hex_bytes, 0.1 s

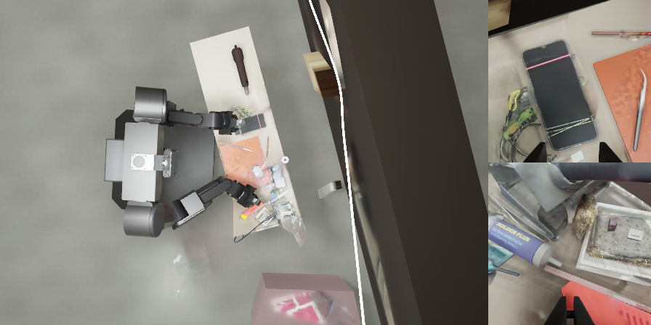R 126 1960 -192, 68 61 -42, -51 -3 -86, 4. L 23 1834 168, 58 81 -3, -5 0 -100, 31. Base. Camera 2005, 3 100 0, 100 -3 0

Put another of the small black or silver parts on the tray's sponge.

86E8A78117238538CBFFF800800800800800800AE1800800800
